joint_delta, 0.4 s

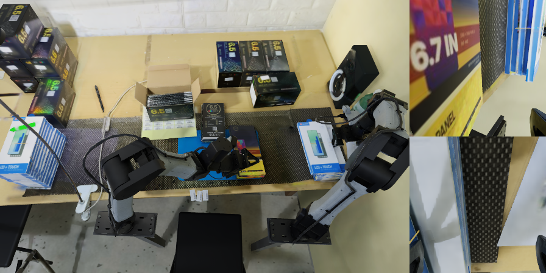R joints -32 111 88 -67 0 -38, 308 -492 83, -1 0 -100, 11 -99 0, 92. L joints -57 107 48 27 17 -76, 214 -124 67, 19 -84 -51, 6 -51 86, 83. Camera -125 24 917, 47 1 -88, 4 -100 0

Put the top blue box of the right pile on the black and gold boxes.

R501497502492496501506 L506468480481503499501
